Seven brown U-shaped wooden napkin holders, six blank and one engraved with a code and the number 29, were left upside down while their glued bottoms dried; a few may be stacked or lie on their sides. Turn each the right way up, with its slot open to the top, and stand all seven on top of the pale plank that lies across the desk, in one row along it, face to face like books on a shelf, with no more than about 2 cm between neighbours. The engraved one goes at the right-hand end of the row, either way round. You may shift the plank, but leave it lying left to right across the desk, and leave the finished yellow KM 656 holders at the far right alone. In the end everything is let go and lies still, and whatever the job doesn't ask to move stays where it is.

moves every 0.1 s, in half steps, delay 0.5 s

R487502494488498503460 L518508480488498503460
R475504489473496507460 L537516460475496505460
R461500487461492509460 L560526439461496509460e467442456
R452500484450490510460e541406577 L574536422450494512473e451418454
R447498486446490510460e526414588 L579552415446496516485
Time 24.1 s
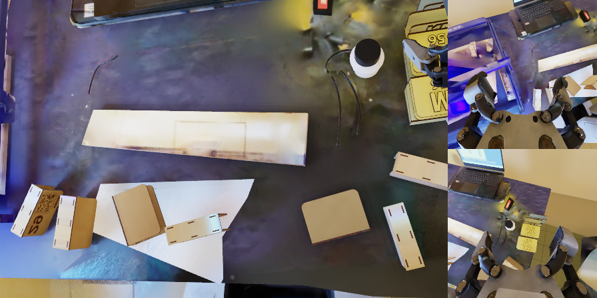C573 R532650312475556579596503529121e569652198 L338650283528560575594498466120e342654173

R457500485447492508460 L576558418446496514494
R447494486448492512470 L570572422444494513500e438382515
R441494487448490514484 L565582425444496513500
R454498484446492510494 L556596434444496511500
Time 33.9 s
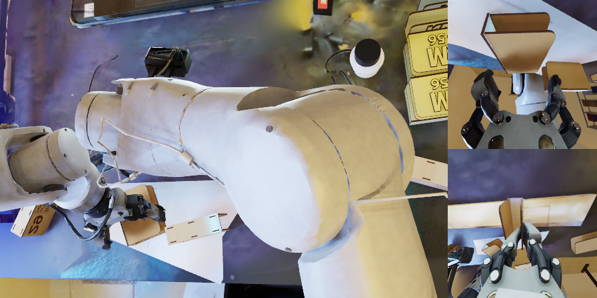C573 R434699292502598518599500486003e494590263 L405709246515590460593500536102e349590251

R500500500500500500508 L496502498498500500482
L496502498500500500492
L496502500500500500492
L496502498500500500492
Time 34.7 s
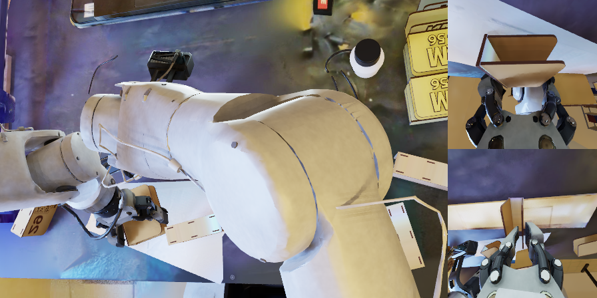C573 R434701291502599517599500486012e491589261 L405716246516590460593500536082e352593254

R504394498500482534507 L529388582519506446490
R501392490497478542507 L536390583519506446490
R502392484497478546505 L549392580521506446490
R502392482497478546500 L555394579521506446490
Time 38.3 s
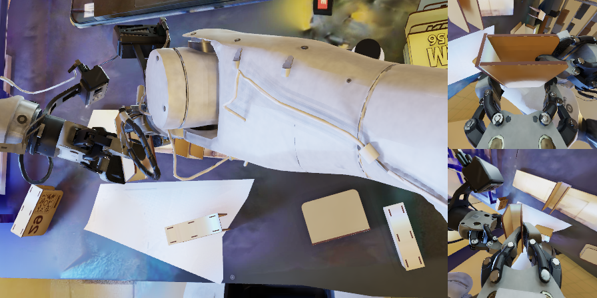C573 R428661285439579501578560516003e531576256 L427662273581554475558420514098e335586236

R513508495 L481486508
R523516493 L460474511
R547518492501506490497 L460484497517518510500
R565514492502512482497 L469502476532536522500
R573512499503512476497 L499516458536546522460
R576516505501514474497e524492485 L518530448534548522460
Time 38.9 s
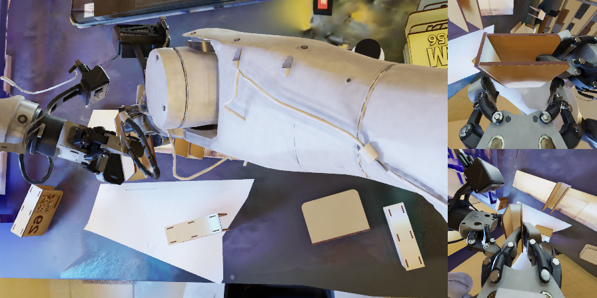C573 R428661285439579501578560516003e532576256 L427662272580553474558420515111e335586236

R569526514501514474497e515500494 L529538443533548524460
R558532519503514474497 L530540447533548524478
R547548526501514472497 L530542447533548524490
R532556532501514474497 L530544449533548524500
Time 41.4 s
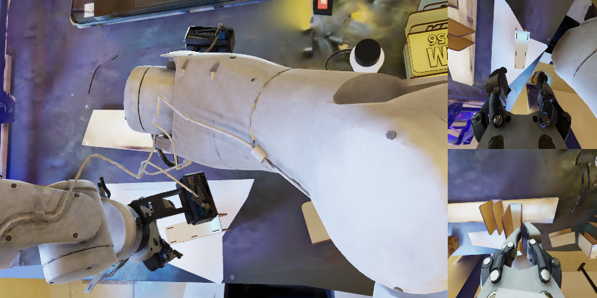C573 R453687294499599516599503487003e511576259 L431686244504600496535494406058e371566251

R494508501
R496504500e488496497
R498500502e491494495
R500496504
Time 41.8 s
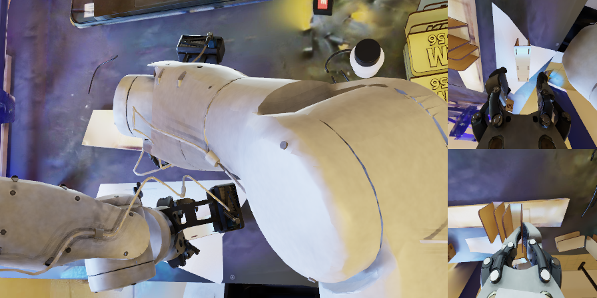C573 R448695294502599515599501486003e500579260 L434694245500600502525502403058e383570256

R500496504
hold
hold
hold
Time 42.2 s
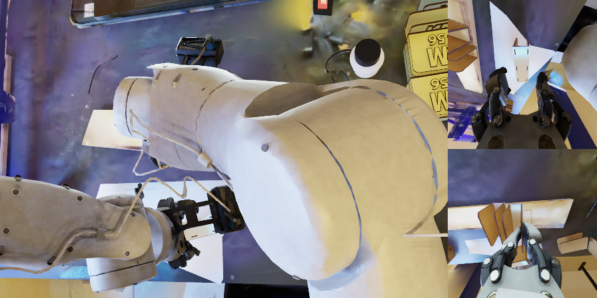C573 R447697294502599515599500486003e498580260 L434695245500600502525502403058e383572257

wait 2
R494514497 L494520501
R488526497 L490540503498498500500
R491528495 L492550499
R497520496 L498552500
R500514498 L500540498
R502510498 L498528498
R502506500500500500514 L500514498500502500460
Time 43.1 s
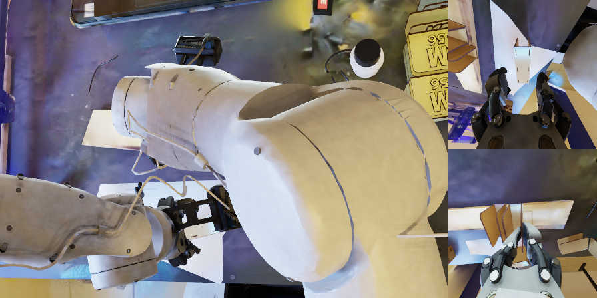C573 R446697294502599516599501486003e497580260 L434697245500600501526501404058e384573258

R500504500500500500511 L500506498500502500460
R500504500500500500508 L502500500500502498460
L502500500500500498467
L502500500500500500467
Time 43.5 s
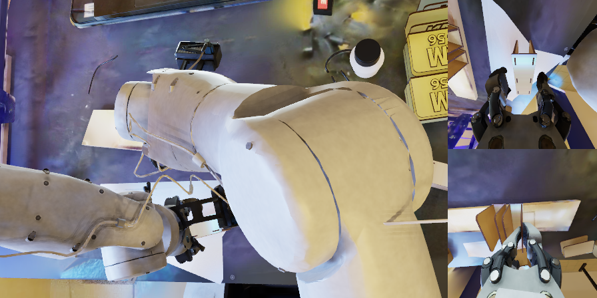C573 R445701294502599516599501486003e496583261 L433706246500600500527501404058e386580261

L502500500500500500467
R500476498 L498480500498498496490
R500450500 L494460499495494491490
R496436500505502525500 L479442504483480474490
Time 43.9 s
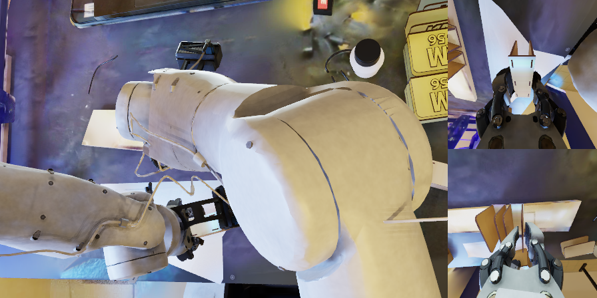C573 R445701294501599516599501486012e496583261 L433707245500600500527500404033e386580261

R492438497510504548500 L469436508473468458490
R502446486511506556506 L457436521469460456490e316498418
R497450477513504562506 L459436523469460456490e338516406
R498456470513504564500 L464438534469460456490
R502462468511506562500 L465438540469460456490
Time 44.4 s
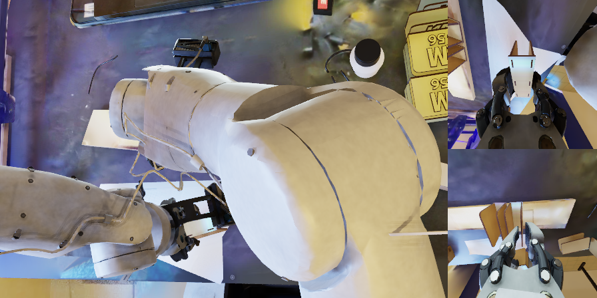C573 R445696294498599517599504487012e499580260 L432702245506600496530494405033e378578258

R500468464509506561500e623564484 L470440549471460456490
R501470462511506562500e613582483 L474442551471460456490
R499472460509506563500 L479444554469462456490
R499474460509504563500 L483448556469462456490
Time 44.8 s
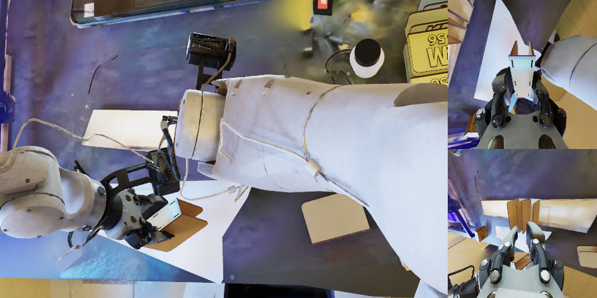C573 R443684292458586527587547487017e524576258 L425688248541589479546460420033e346578243

R500476464509506563500 L493450558469464458490
R500478464509506561500e540610487 L503452557469464458490
R502482468508506555500e528612485 L514458550472468460490e492540499
R501480476506506551500 L521464541474470465490e492542499
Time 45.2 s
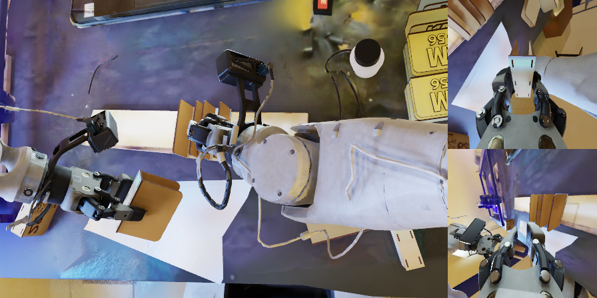C573 R441675287424554537556583493017e546588254 L420674257573564476545428447033e331584229

R500486484504504537500 L521472527481478472490
R499494490503502525500e511568479 L518480516486486480490
R498494496502502514500e512544481 L511490509493494491490
R504500502 L504496502
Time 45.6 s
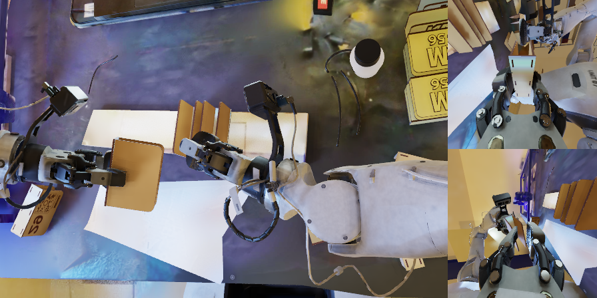C573 R441667279410510542512599501017e555607252 L420663269594532488529407477033e328590228

hold
L502496500
L502496500
L502496500
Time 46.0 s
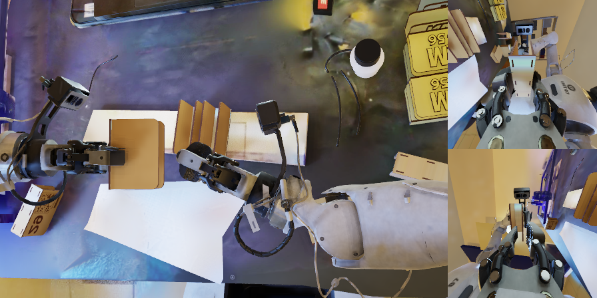C573 R440664275411486543487599505017e557621250 L423658274599514499514401493034e327596228

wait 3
R479496504
R457492507
R449490502
R456492499e483530504
R470496498e497530494
R484498502
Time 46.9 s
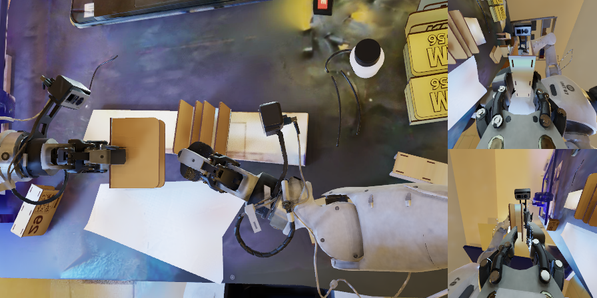C573 R440664276412485545486599505017e557624249 L423658275599514499513401493034e328596228

R494502501500500500482
R496500500500498500482
R498500500500498500492
hold
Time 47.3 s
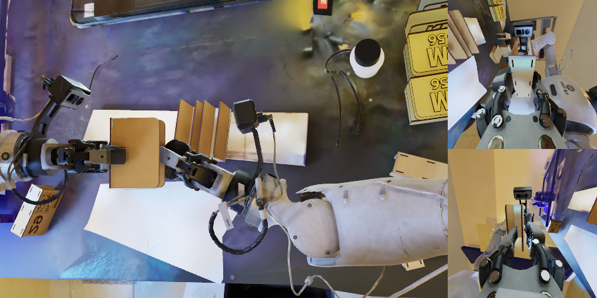C573 R431662276411485544486599506017e552627252 L423658275599514499513401493034e328596228

hold
hold
L498500500500500500518
R500500498 L498500500500500500518
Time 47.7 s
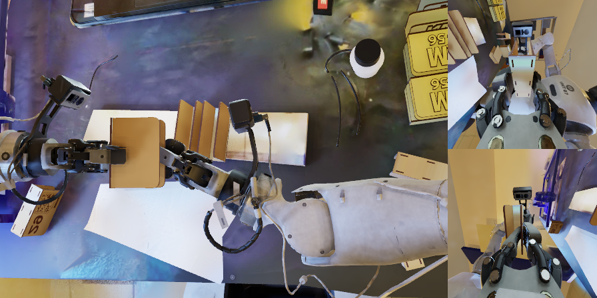C573 R430663277412485544486599505003e552628252 L423658275599513499513401493033e328596228

R520502498500500496497 L480498500500500500515
R540508499499502492497e544496467 L460496501e481510470
R552514506496504469497e564464455 L423496503504500521500e470500432
R555516511494506447497 L400496498509504539500
R555506515497504441497 L392490497515504544500
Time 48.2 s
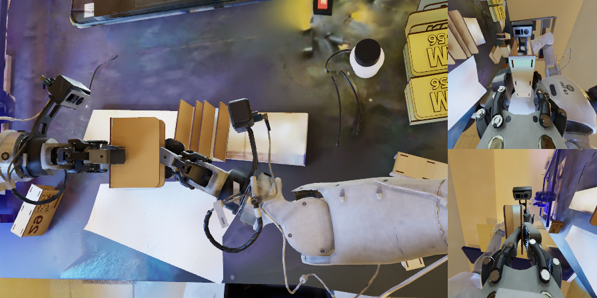C573 R430662277411485544486599505003e553628251 L423658274599513499513401493041e327596227

R553508514497504443497 L393494489515506546500
R550510518497504443497e528448471 L393500483514506548500
R546512520497504441497e514458486 L395504482514506548500
R544510523497504443497 L400506480515506546500
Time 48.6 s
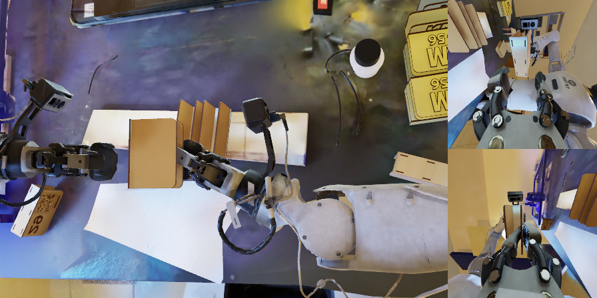C573 R438666277411502545503600502003e560623246 L412658273597524496524403491050e324597219

R540514523497504443497 L402512478517506546500
R535518524497504441497 L406520475514508548500
R533522526497502439497 L409528471514508548500
R529526530499502439497e426466560 L413540470514508548500
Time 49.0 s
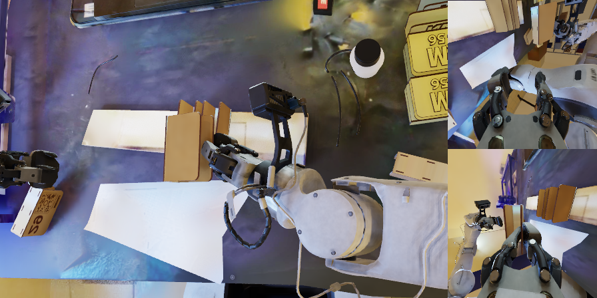C573 R449671280423543546547588497003e567610241 L389661268580559494557420481050e319600200

R525530529499502441497e410468562 L417550468512506548500
R511540524495502441497 L431570470510508548500
R505544523495502439497 L445584471510510548500
R480548516499500460497 L477586477506508533500
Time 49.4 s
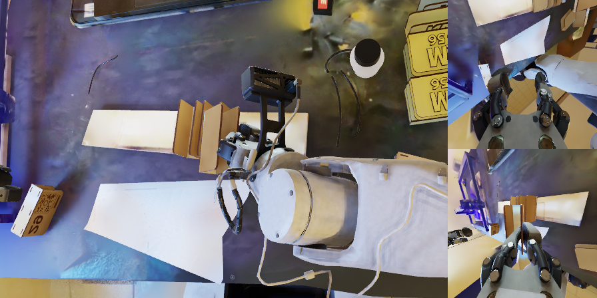C573 R458677284451575545581558490003e561601246 L367666262552585497581450469050e319610187

R465554508499500478497e380488530 L500584484500504518500e495470509
R474550501497500488497e408482515 L503562488497502508500e492466519
R483532508503500494497 L504544486
R495518505 L499522494
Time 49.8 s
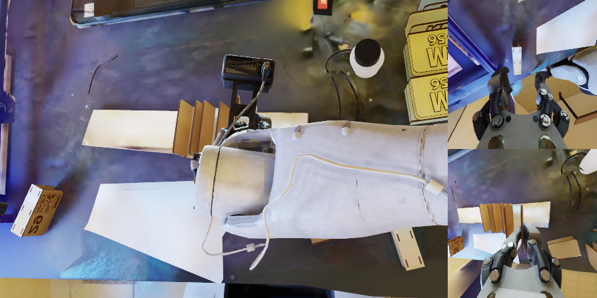C573 R464685288490590542598517487003e542594259 L349679258516599505591487461050e320614179

R500510500e488496501 L501510494
Re492492499 L500502498
R504500502
R504500502
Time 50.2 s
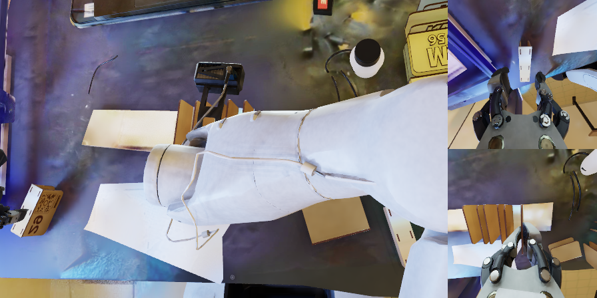C573 R457694290504591541599502487003e521592265 L347693256503600507591500458050e320611179

hold
hold
R496512502 L504522497502500500500
R490524503 L509540495
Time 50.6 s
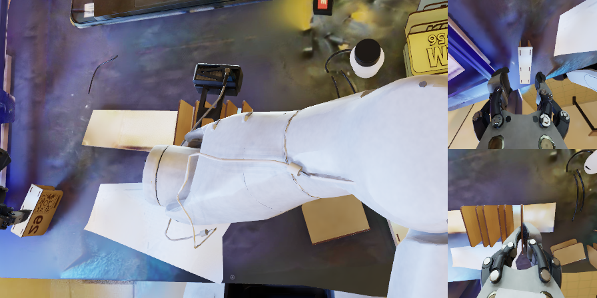C573 R457696290504591542599502486003e518592265 L347695255503600506591500458050e320611180

R492524499e462488499 L507548493
R498518500e460474495 L500550496
R503508504 L498538496
R502506502 L499526494
R498504500500498498514e478484495 L498514498500500500460
R498502500500500500511e480484496 L498506498500500500460
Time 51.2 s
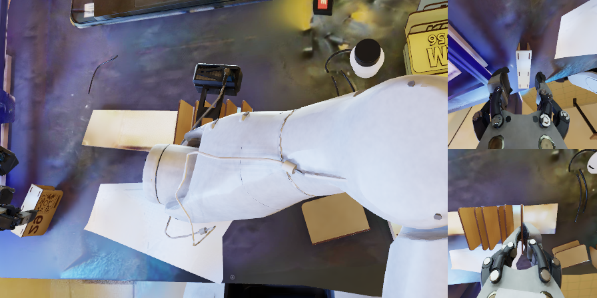C573 R456699290504591541599502486003e516593265 L348700255503600508591500458050e319610181

R500498502502500498508 L500500500500500500463
L500500500500500500472
L500500500500500500472
L500500500500500500472
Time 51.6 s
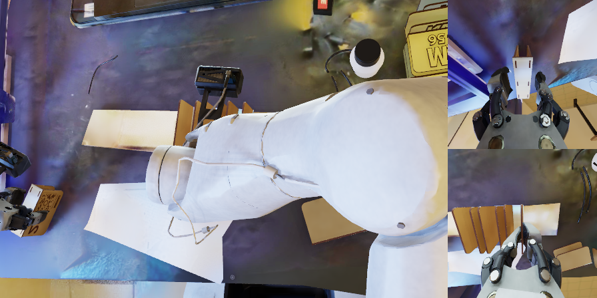C573 R456701290505591541599501486004e511590265 L348707255503600507591500458044e319608185

R500478500 L500476500500498496490
R500454500 L502452500499498492490
R496436502501498522500 L526418515498492470490
R494434501501496542500e592450473 L548396522494488451490
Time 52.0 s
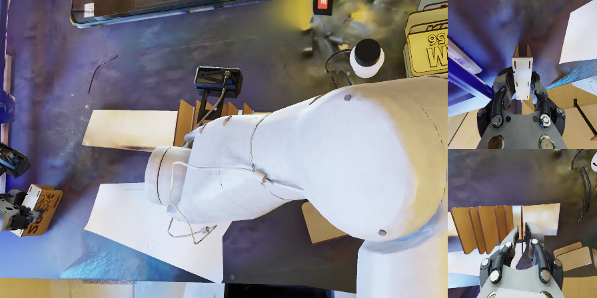C573 R456701290505591542599501486012e509588264 L348707255503600507591500458028e319608185

R500438496502498553500e619468468 L562402534494486447490
R501440494503498557500 L580420538492484447490
R500448486501498559500 L592436535490486446490
R496448485501498559500 L599448534490488446490
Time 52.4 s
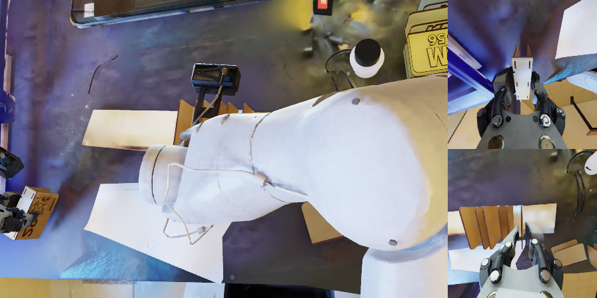C573 R455695290502591542599504487012e513585263 L350701253510599504591492460028e319610181

R492452481499498558500 L603458530490488446490
R490454479501498561500e602566452 L605464531488488446490
R487460474501498561500e588580456 L605468529486488446490
R483466470497498560500 L606474525486488448490
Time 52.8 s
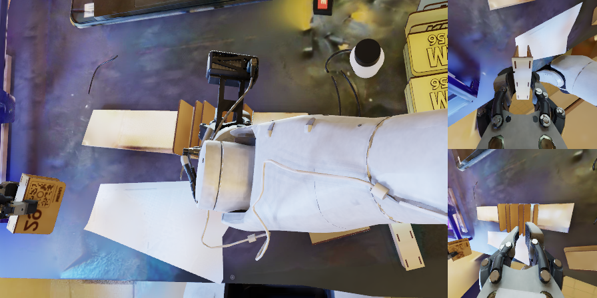C573 R453682290465583544590543491012e536581256 L366682259549587501583453471028e319610183

R478472465497498558500 L606474523486490448490
R478476465499498558500 L608472521486490448490
R478486465498498552500e510580497 L599474518486490452490
R479496469496498548500e500582504 L589474515487492454490
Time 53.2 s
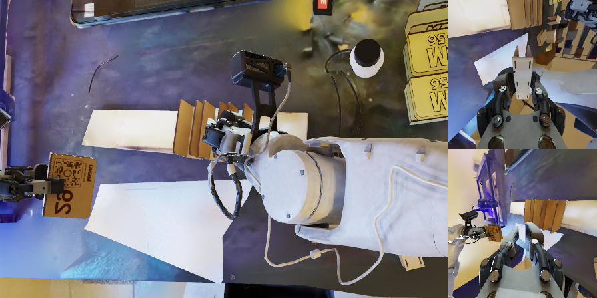C573 R450670287431558544563578496012e557590248 L389671266581559502558420483028e318604195

R483498478498498536500 L565478512492494467490
R486508482497500522500 L545484507494498479490
R491502491499500512500 L522490505497498490490
R497504496 L508498501
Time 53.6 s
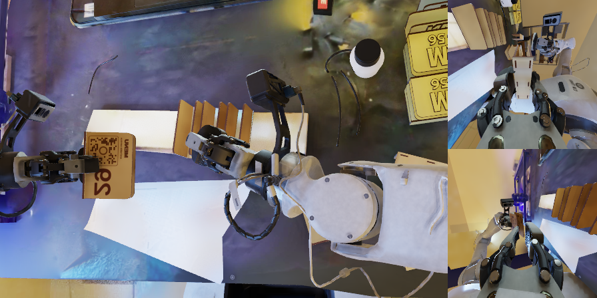C573 R444662280412522541523597498012e565604244 L411663273597522507523403494028e322599214

hold
hold
hold
hold
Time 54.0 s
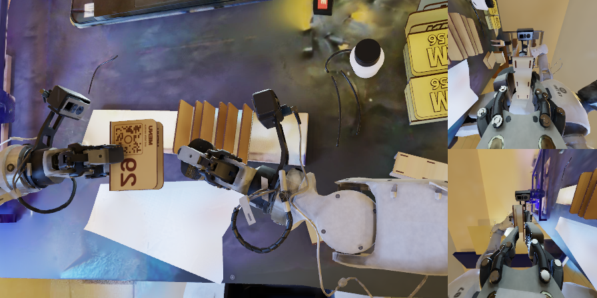C573 R441662276409501540500600498012e564615245 L423658275599502511502400500028e326601226

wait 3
R480500502
R458500501502500502500
R452500498
R458502497
R472502499
R484500498
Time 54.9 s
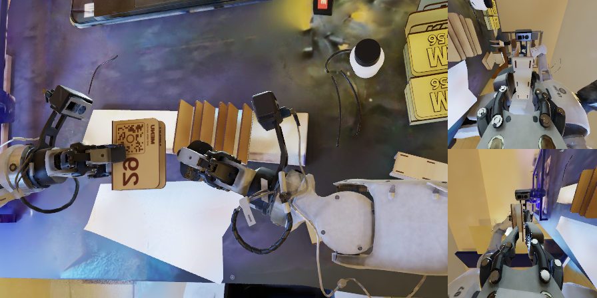C573 R440662276409500541499600497012e562616246 L423658276599501511501400500028e326601226

R494500501500500500487e500510498
R498498500500500500487e504508497 Le505494509
R502500502500500500495 Le505494509
hold
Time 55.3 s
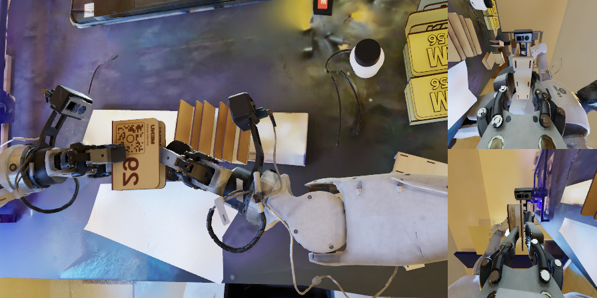C573 R432662276408499540498600498012e556619251 L423658276599501511501400500028e326601226

hold
hold
L498500500500500500517
R504500502 L498500500500500500517
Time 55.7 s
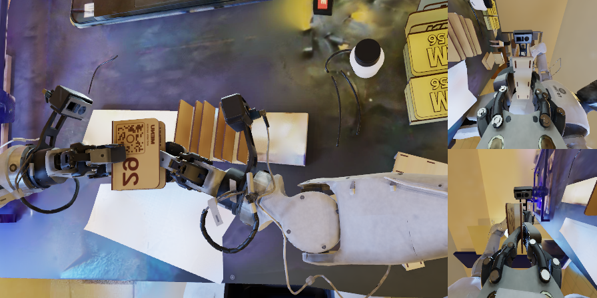C573 R430662275408499540498600498003e555620252 L423658276599501511501400500028e326601227

R524500503498502496498 L494500499500500500514
R542502503499500492498 L488500501
R561508509498502466498 L480500502
R571514514499504441498 L476500501
R571502516501504438498e553434440 L472500501
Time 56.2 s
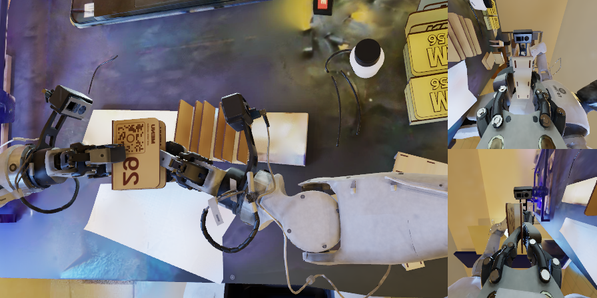C573 R431662276408499540498600498003e556619251 L423658275599501511501400500036e326601227

R569508516499504437498e538450450 L472500501
R564510520499504439498 L470502500
R562514521501502440498 L470500500
R558520523501502438498 L467500504
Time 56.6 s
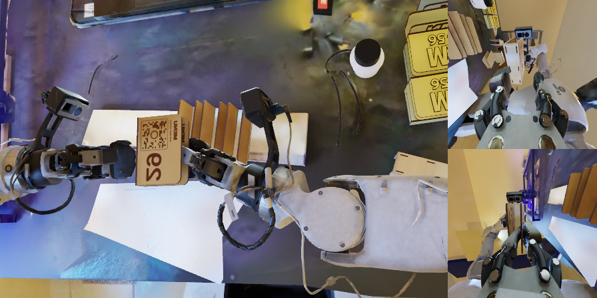C573 R440665277411518541517598495003e563613245 L421658275599501510501400500044e326601226

R556526523501502438498 L467500506
R551532524501500438498e446464550 L465502506
R549538526500502436498e426466562 L465502506
R532550522498502435498 L465502506
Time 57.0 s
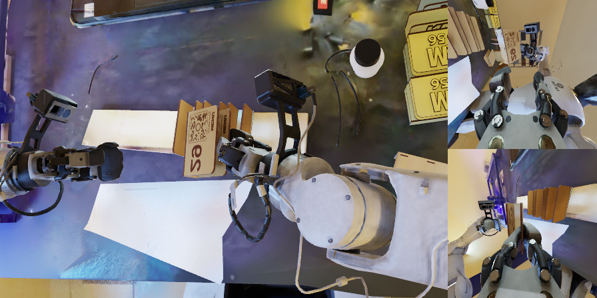C573 R456670281431558543561579491003e569601238 L415658274599501510501400500044e324601222

R518560520498500435498 L467502508
R488564513499500454498 L469502508
R465564506499500472498e367496553 L471502507
R466554500498498486498e398490530 L479502504
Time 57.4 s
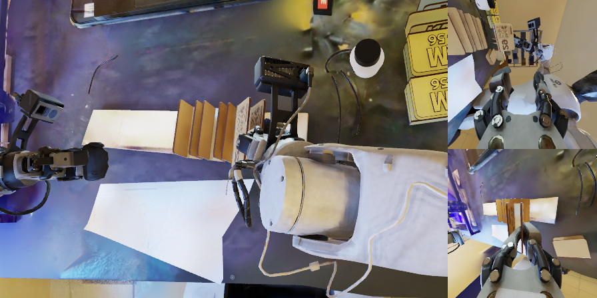C573 R469678285467584543590542488003e559592245 L409658275599501510501400500044e323601220

R477538505503496494498 L485500504
R492520503 L492500503
R500510498e486494502 L496500503
Re488490499
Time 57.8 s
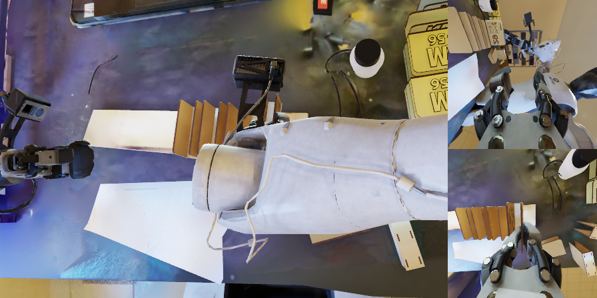C573 R470690288501591542599505485003e537589259 L403658275599501510501400500044e323601218

hold
hold
hold
hold
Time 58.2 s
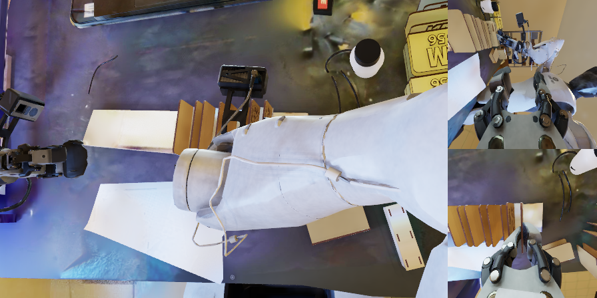C573 R466696288504591542599502486003e525589263 L400658276599501510501400500044e322601218

R494512499
R488524499
R491524495e459490503
R498520496e460478499
R503508504
R503506504
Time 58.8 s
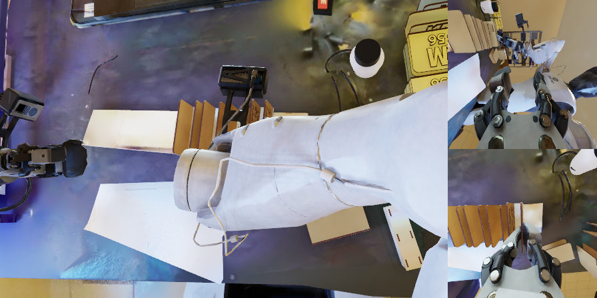C573 R466696289504591542599501487003e523588263 L400658276599501511501400500044e322601217

R500502500500500500514
R500502500498500500508e486490498
R498502498498500500505e486490498
hold
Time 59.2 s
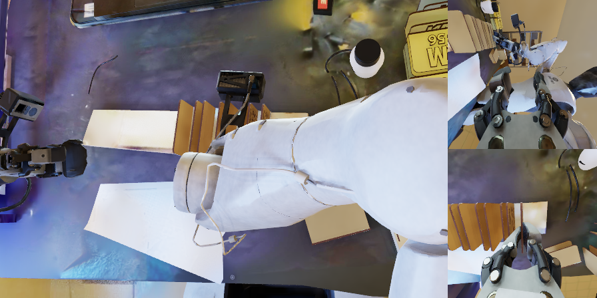C573 R465701288504591542599501487003e518587264 L400658276599501511501400500044e322601217

hold
hold
R500480498
R500456500
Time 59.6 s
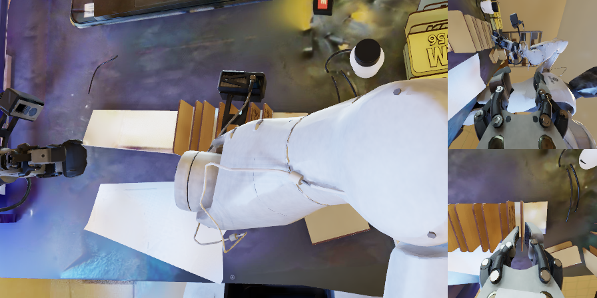C573 R465701288504591541599501487011e516586264 L400658276599501511501400500044e322601217

R509432489498518504500
R521420476493536509500e523428462
R541442457491546511540e531436463
R559466445491552511540
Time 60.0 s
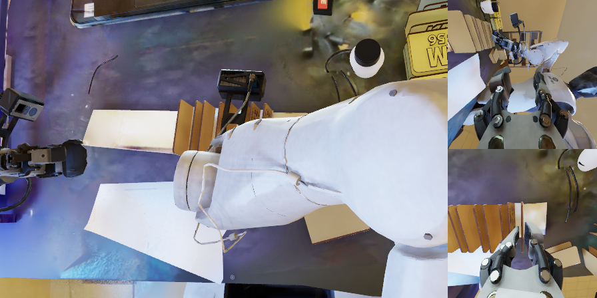C573 R465700288505591541599501487011e516585263 L400658276599501511501400500044e322601217

R569494430487554510540
R569506430489554511540
R569520428487554510540
R569526428485554510535
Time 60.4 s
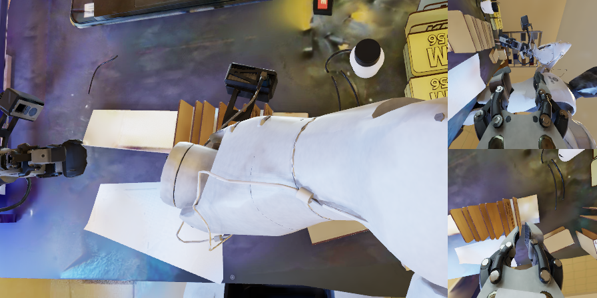C573 R469689284509593536595503468017e521576258 L400658276599501511501400500044e322601217

R567538431485554510519
R564546433487554510508e582550488
R551558442485550508500e573564495
R536566452485548510500
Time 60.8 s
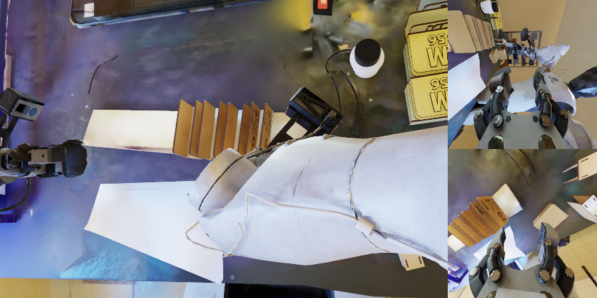C573 R482688270512597523574507433076e531572253 L400658276599501511501400500044e322601217

R519554474491530505500
R507542489496512502500
R500522498e505526507
R502508498e508516499
